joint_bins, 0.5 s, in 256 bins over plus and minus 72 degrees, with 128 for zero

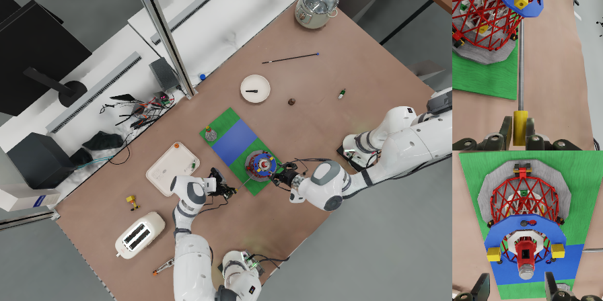R joints 46 4 26 -124 -44 129 -76, 268 -2 230, 52 0 -86, 3 100 1, 56. L joints 8 14 -29 -128 -36 106 79, 322 236 159, -62 -48 -62, -71 1 71, 14. Camera 409 205 1181, 10 -9 -99, -68 -74 0

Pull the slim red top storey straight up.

128 128 128 128 127 128 129 169 128 128 128 128 128 128 128 0
